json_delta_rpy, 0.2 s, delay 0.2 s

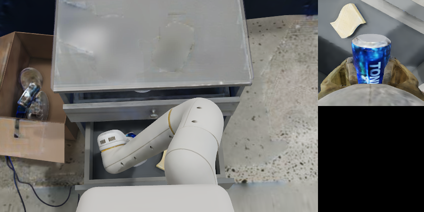R 463 42 -317, 24 -20 -95, -35 89 -27, 64. Camera 64 -11 1083, 37 -4 -93, -10 -100 0

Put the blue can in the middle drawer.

{"arm": {"position": {"x": 0.6, "y": -2.2, "z": -25.7}, "rotation": {"roll": -0.1, "pitch": 0.3, "yaw": -1.3}, "grip": 0.24}}
